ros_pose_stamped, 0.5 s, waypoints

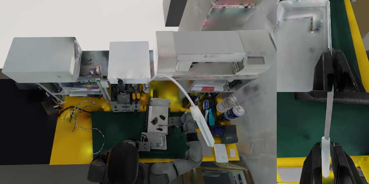R 269 -296 98, -8 4 -100, 100 -2 -8, 11. L 132 -114 54, -2 -79 -61, -100 1 1, 2. Camera 65 -36 1097, 39 1 -92, 6 -100 1
right_pose: {position: {x: 0.2693, y: -0.2956, z: 0.0976}, orientation: {x: -0.713, y: -0.700, z: 0.017, w: 0.043}}
right_gripper: {position: 0.0105}
left_pose: {position: {x: 0.1320, y: -0.1142, z: 0.0539}, orientation: {x: 0.630, y: -0.638, z: 0.308, w: 0.317}}
left_gripper: {position: 0.0022}

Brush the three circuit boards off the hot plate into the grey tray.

right_pose: {position: {x: 0.2680, y: -0.2950, z: 0.0849}, orientation: {x: -0.710, y: -0.702, z: 0.036, w: 0.030}}
right_gripper: {position: 0.0000}
left_gripper: {position: 0.0000}
